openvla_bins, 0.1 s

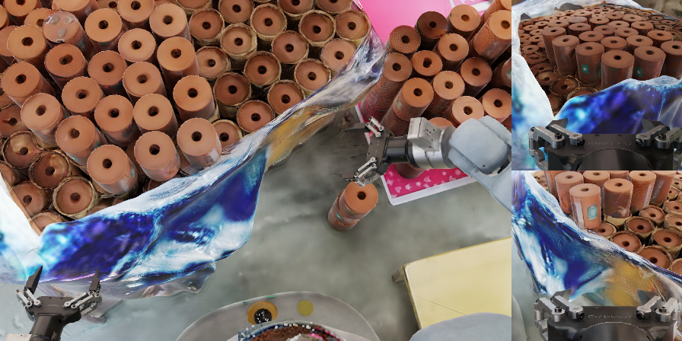R 171 -37 1158, -69 1 72, 26 -93 26, 95. L -348 181 1061, 2 -62 78, 100 4 0, 104. Camera 1631, 0 -26 -97

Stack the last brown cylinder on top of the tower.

119 121 123 129 126 125 233 128 128 128 128 128 128 255
